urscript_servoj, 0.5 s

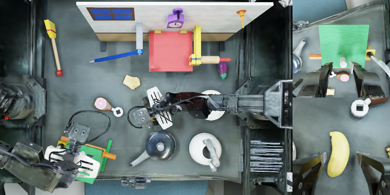R joints -2 16 30 37 19 -56, -36 -22 23, -18 46 -87, 92 39 1, 58. L joints -30 -5 18 -1 75 -105, -175 192 178, -2 -1 -100, 27 96 -1, 39. Camera 1 2 868, 2 -2 -100, 1 -100 2
servoj([-0.0270, 0.2870, 0.5188, 0.6449, 0.3273, -0.9745]) # right
rq_move(25) # right
servoj([-0.5225, -0.0812, 0.3187, -0.0220, 1.3117, -1.8280]) # left
rq_move(100) # left

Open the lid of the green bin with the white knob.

servoj([-0.0212, 0.3045, 0.5116, 0.6654, 0.3196, -0.9998]) # right
servoj([-0.5235, -0.0778, 0.3504, -0.0226, 1.2920, -1.8256]) # left
rq_move(98) # left
